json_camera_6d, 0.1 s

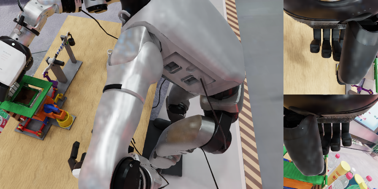R -385 -18 620, -33 42 85, -26 82 -51, 42, tips 6 81 206, -10 176 199, -14 79 131, -32 79 122, -51 87 115. L -162 129 617, -41 -76 51, 79 -58 -22, 58, tips -53 -78 190, -71 -189 184, -50 -79 119, -66 -78 108, -83 -83 96. Camera 879, 0 -49 -87
{"right": {"position": [-0.385, -0.018, 0.620], "rotation": [0.906, 0.390, 0.163, -0.262, 0.821, -0.507], "gripper": 0.042, "thumb": [0.006, 0.081, 0.206], "index": [-0.010, 0.176, 0.199], "middle": [-0.014, 0.079, 0.131], "ring": [-0.032, 0.079, 0.122], "little": [-0.051, 0.087, 0.115]}, "left": {"position": [-0.162, 0.129, 0.617], "rotation": [-0.463, -0.308, -0.831, 0.786, -0.575, -0.225], "gripper": 0.058, "thumb": [-0.053, -0.078, 0.190], "index": [-0.071, -0.189, 0.184], "middle": [-0.050, -0.079, 0.119], "ring": [-0.066, -0.078, 0.108], "little": [-0.083, -0.083, 0.096]}}

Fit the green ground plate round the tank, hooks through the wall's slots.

{"right": {"position": [-0.383, -0.016, 0.624], "rotation": [0.909, 0.385, 0.160, -0.260, 0.823, -0.505], "gripper": 0.000, "thumb": [0.006, 0.081, 0.206], "index": [-0.010, 0.176, 0.199], "middle": [-0.014, 0.079, 0.131], "ring": [-0.032, 0.079, 0.122], "little": [-0.051, 0.087, 0.115]}, "left": {"position": [-0.162, 0.129, 0.617], "rotation": [-0.463, -0.308, -0.831, 0.787, -0.575, -0.225], "gripper": 0.062, "thumb": [-0.053, -0.078, 0.190], "index": [-0.071, -0.188, 0.184], "middle": [-0.050, -0.079, 0.119], "ring": [-0.066, -0.078, 0.108], "little": [-0.083, -0.083, 0.096]}}
